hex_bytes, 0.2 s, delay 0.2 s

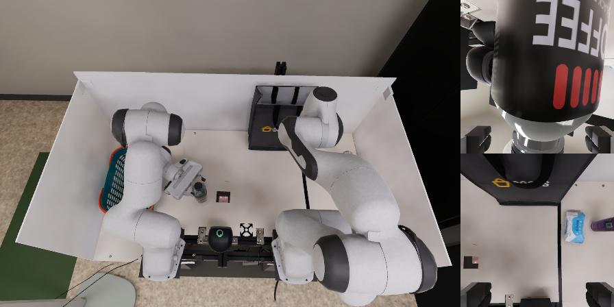R 287 866 521, 2 100 3, 100 -2 -2, 78. L -141 1137 435, 86 -4 -52, 52 9 85, 78. Camera 1287, 1 88 47, 100 -1 0

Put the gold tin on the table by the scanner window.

8008008008008008000006D17BA62D92F9AF860144
